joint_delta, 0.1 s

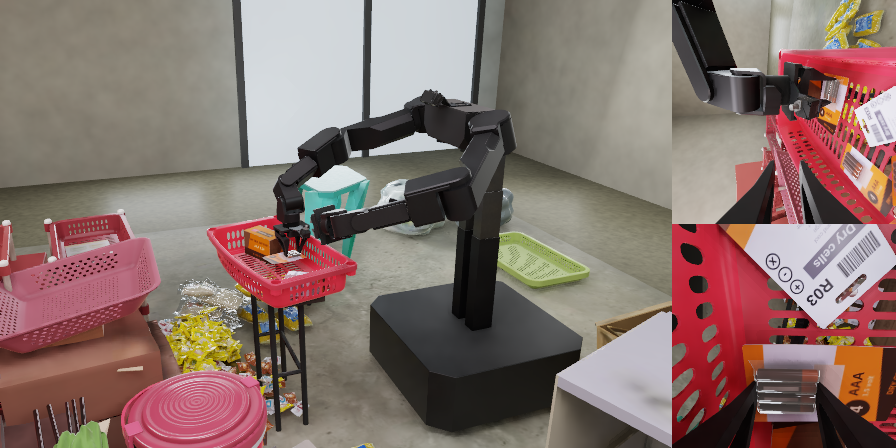R joints -74 5 97 -35 -47 64 45, 549 -49 44, -1 3 -100, 98 22 0, 45. L joints 71 -44 -93 75 -19 3 44, 528 127 194, 17 -93 -31, -13 29 -95, 19. Camera 1013 1695 797, -31 -89 -34, -94 33 0

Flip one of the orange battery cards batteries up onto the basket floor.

R507493508517522498481489 L500500500500500500500501
